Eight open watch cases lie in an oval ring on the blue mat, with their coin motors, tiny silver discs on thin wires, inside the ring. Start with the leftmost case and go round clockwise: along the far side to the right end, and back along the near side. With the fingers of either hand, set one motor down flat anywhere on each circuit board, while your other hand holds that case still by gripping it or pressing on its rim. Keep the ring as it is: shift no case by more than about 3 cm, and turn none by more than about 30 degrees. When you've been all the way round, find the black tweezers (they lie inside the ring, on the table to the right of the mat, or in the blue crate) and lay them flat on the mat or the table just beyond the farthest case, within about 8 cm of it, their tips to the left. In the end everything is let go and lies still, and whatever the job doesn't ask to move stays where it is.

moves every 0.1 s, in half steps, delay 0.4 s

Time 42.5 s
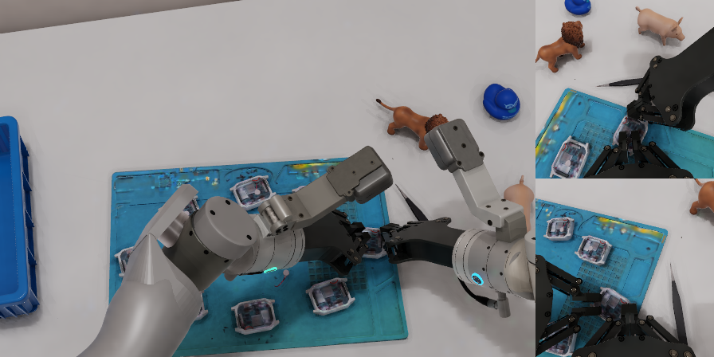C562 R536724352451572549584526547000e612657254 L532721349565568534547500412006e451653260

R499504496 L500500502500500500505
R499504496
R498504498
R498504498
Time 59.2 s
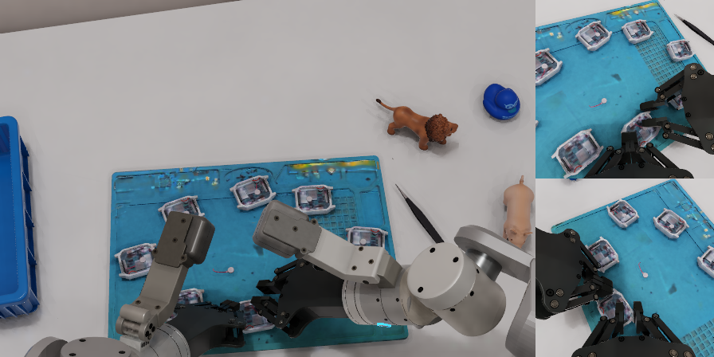C562 R498721332432569525535501594013e605653268 L494721328543572554589474464000e436664219

R482512511 L454496513
R486508510 L464494513
R491504507 L476494511
R495500503 L482494510
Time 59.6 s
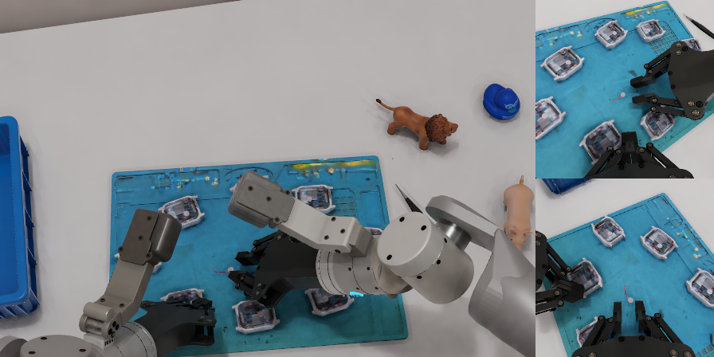C562 R492722339432569525535500594017e596652273 L485721329543572554589474464000e432661219

L484492510
L482492511
L484492514
L484492512
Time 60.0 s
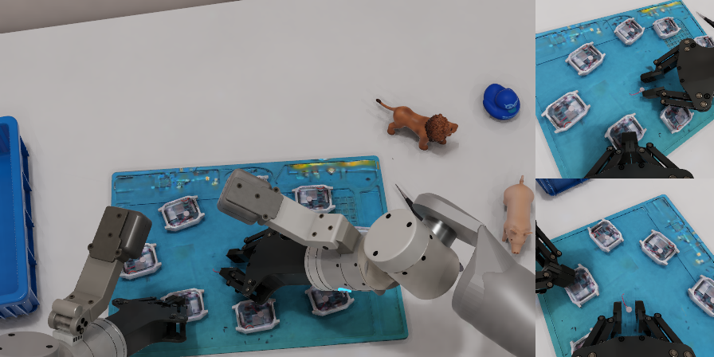C562 R490724341432569525535500594017e593652274 L479722330543572554590474464000e429659219

L484492512
L488494510
L495492509
L497492506
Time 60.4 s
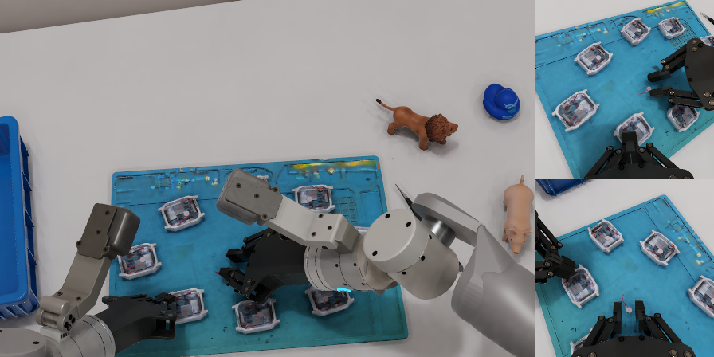C562 R490724341432569525535500594017e593652274 L476722331543572554590474464000e428659220

L499492506
L499492506
L501492506
L501494504
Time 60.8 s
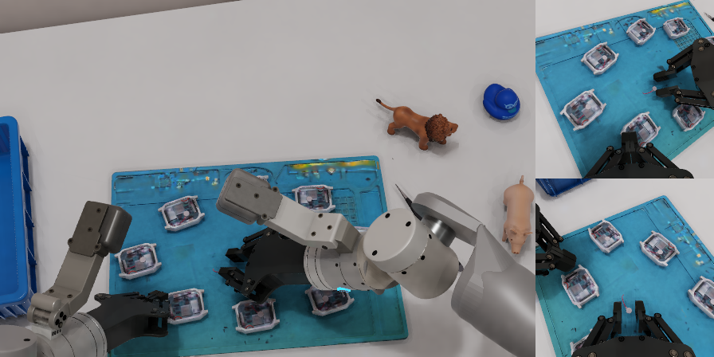C562 R490723341432569525535500594017e593652274 L474722331543572554590474464000e427658220

L499496504
L500496502
hold
hold
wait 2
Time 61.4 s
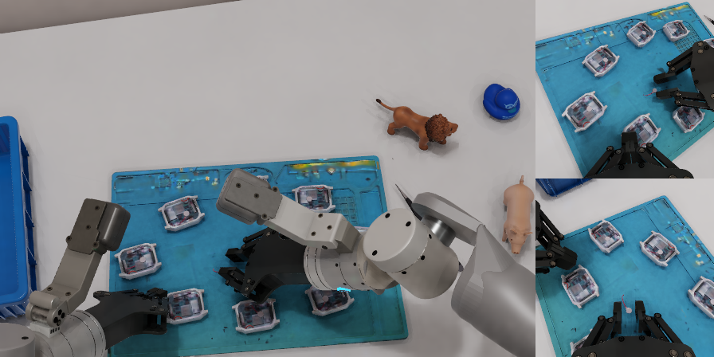C562 R490723341432569525535500594017e593652274 L474721332543572555590474464000e427658220

R500508500 L500512502
R500514502 L500522502
R500516500 L500520500
R500512500 L502512498
R500508500 L502508498
R502508498 L502510498
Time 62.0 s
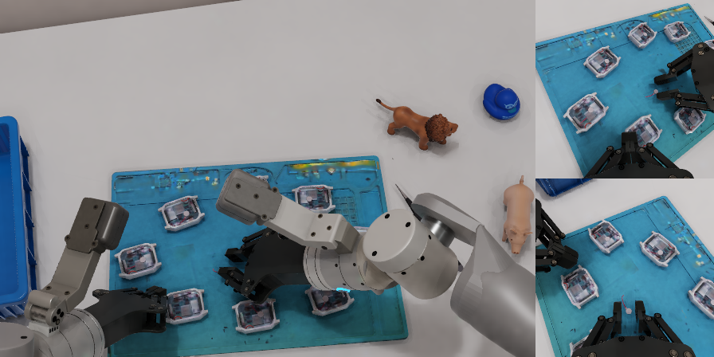C562 R489724341432568525535500594017e592652274 L474722332543572555590474464000e427658220

R502506498500500500490 L500508498
R502506498500500500490 L502506498
R502506498500500498494 L502504498
R500504498 L502504498
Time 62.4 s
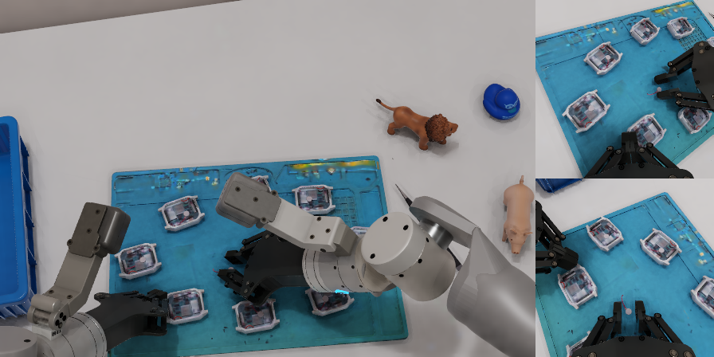C562 R489726341432568525535500594017e591652274 L474724332543572555590474464000e427658221

L502504498
R500504498 L502504498
R497484493498500500508 L501504496
R494464489 L501504496
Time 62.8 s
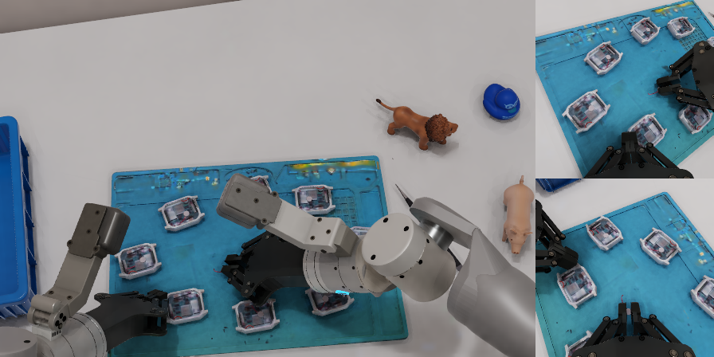C562 R489726341432568526535500594006e591652274 L474724332543572555590474464000e427658221

R479466479 L500504498
R470480471 L500504498
R469492465 L500504498
R474492472 L500504498
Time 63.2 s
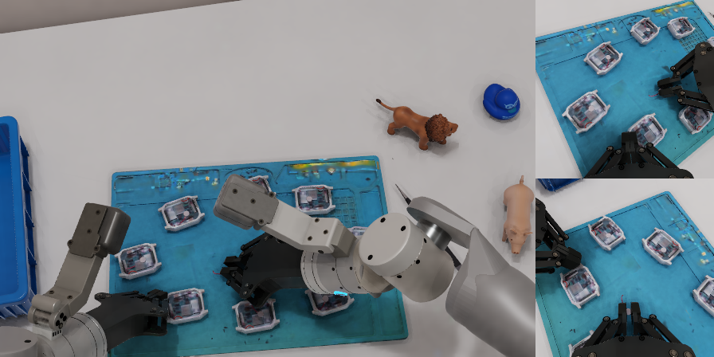C562 R489725340432569525535500594006e591652274 L474724333543572555590474464000e428658221

R481494479 L500504498
R483494481 L500504498
R484494484 L500504498
R486496486 L500504498
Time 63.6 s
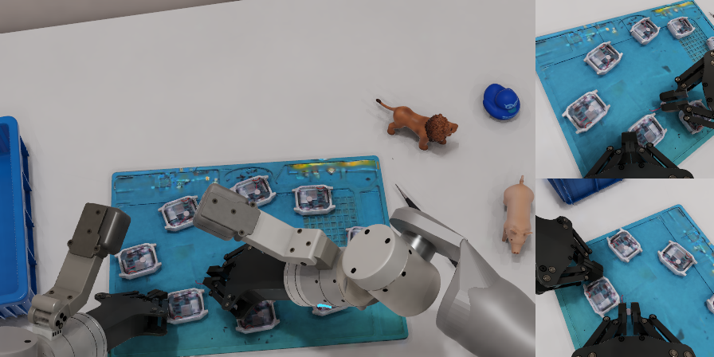C562 R484721335432569525535500594006e592653273 L474724333543572555590474464000e428658221

R488496488 L500502498
R488496488 L500502498
R488496488 L500504498
R491496491 L500504498
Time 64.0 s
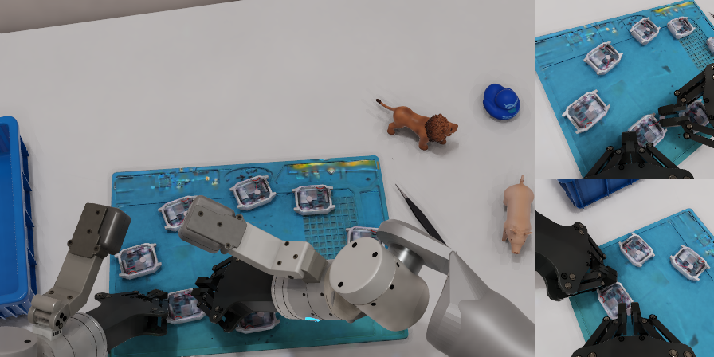C562 R481720332432569525535500594006e591654272 L474724333543572555590474464000e428658221

R495496495 L500502498
L500502498
L500504498
L500504498
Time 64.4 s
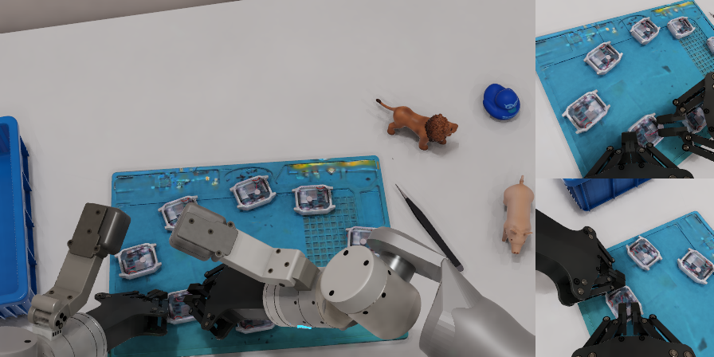C562 R479720330432569525535500594006e590655271 L474724333543572555590474464000e428658221

L500502498
L500502498
L500504498
L500504498
L500504498
L500502498
L500502498
L500504498
L500504498
R498512500 L500502498
R494524501 L500502498
R496528501 L500504498
R498524502 L500504498
R500514500502500500514 L500502498
R502506500502500500506 L500502498
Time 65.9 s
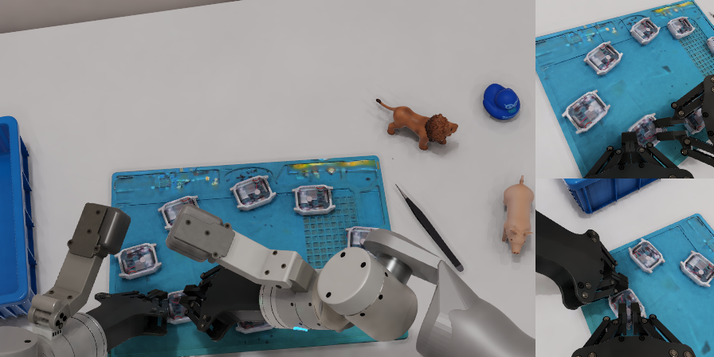C562 R478721330431568525535500594006e589655271 L474724333543572555590474464000e428658221

R502504500 L500504498
L500504498
L500502498
L500502498
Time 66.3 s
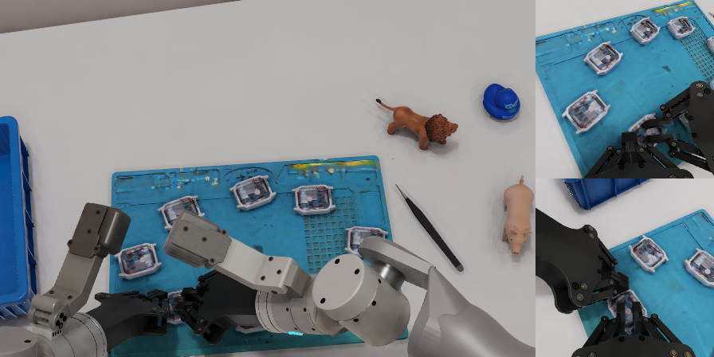C562 R477724330431568526535500594012e587656271 L474724333543572555590474464000e428658221

L500504498
R507486497 L500504498
R513468496 L500502498
R536468505495506495500 L500482498
R556478516489512490500 L501464496
R569488524488516488500 L493450495
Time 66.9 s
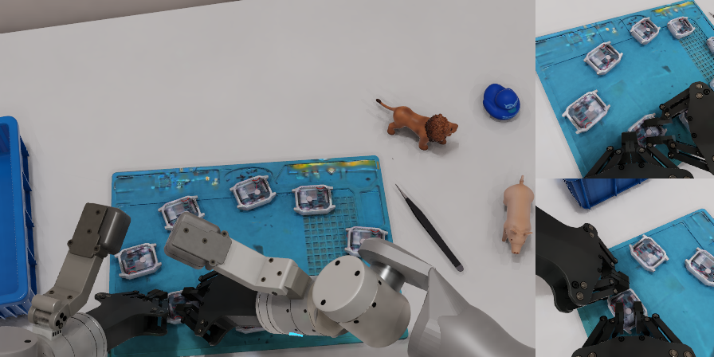C562 R477724330431568526535500594012e588656270 L474724333543572555590474464000e427658221

R571492525488516488500 L485448492
R564494522489514490500 L483454489
R564494522489514490500 L484460487502500500540
R567494522490516488500 L482464485502500500540
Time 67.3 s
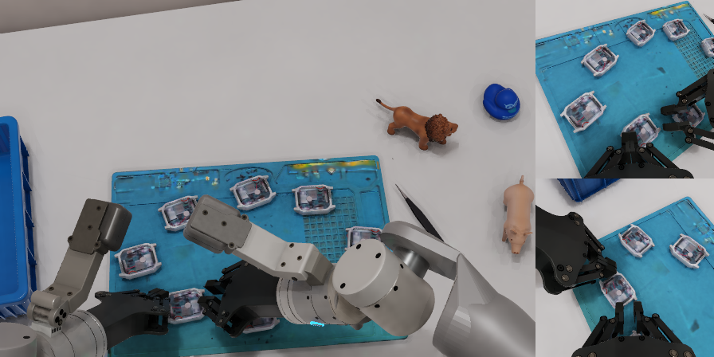C562 R488719331438574525541504591012e594654270 L474719331543572554589473464000e426658220

R565496522490516488500 L482466485500500502540
R564496520489516490500 L487480492500500502540
R568496520490518488500 L494490499502500500532
R564496522492518489500 L498496500502500498520
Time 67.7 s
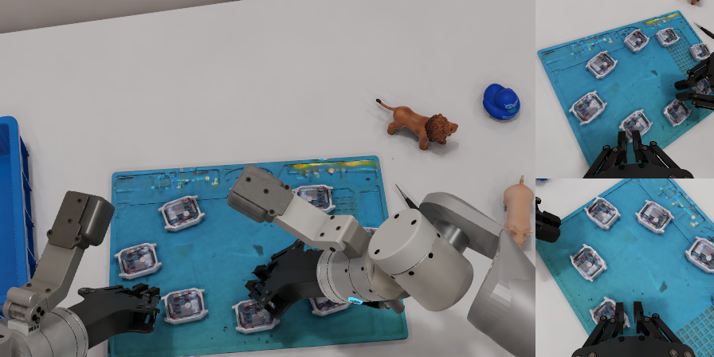C562 R500719335446580525550507586012e599653270 L472712329543572554589474464017e424656217

R562496519493516491500 L500496500500500498507
R568498520491518491500
R566498520492518489500 L498496502e489490504
R564498520494518489508e515488506 L497496504e487488504
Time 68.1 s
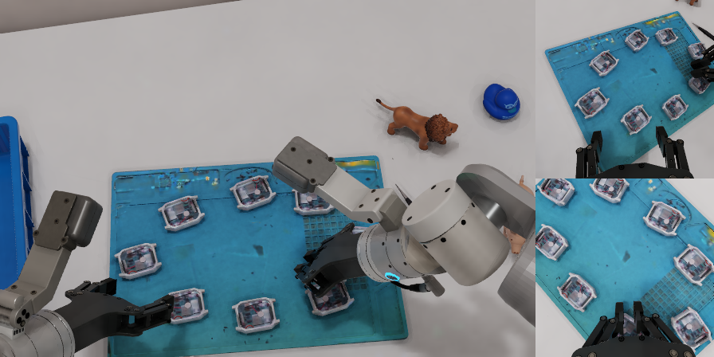C562 R513719339456587524561508579012e602652270 L470709328543572554590474464068e422654216

R570500519492518489508e523480511 L498498502
R571500523494516487505 L500500500
R565496524496516487500
R560498519496516489500
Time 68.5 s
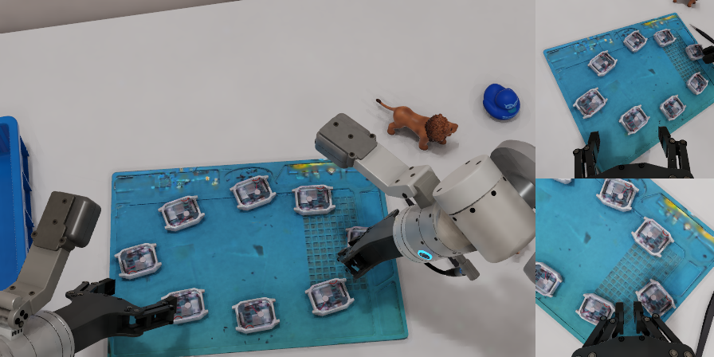C562 R526719343466591524570508570013e604652270 L470709327543572554589473464072e421654216

R556498518498514490500
R543500512497510491500
R529498510499506494500
R523500509499506496500
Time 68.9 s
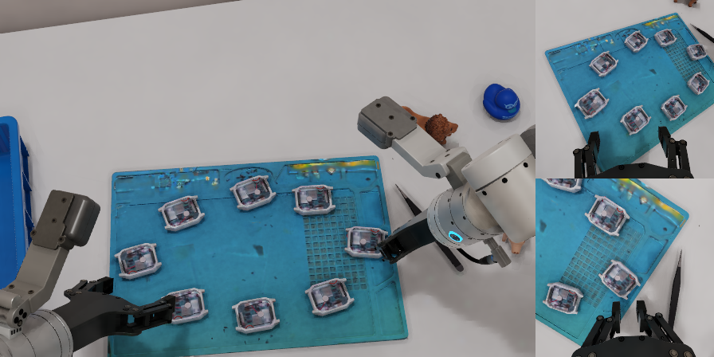C562 R539719346476594523579506561019e608647273 L470709328543572554589474464072e421653216

R521502505499506496500e512478512
R521502505499504496500e514476514
R523498509501504494500
R517498509 Le491492503
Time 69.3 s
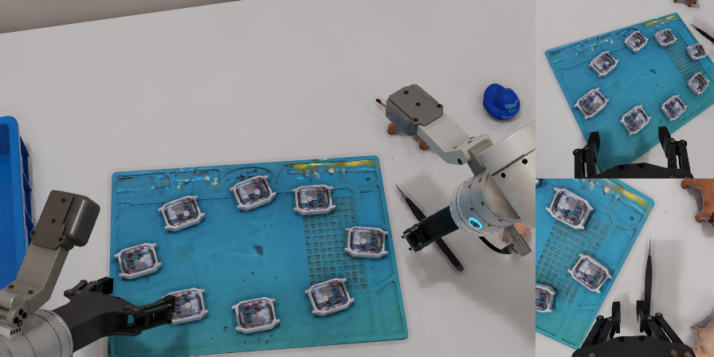C562 R546719348482596523583502555019e611644275 L470709328543572554589474464072e420653216

R516500504498504498500e510478512 Le490490502
R518502505e512472516
R517498509501502496500
R507498505
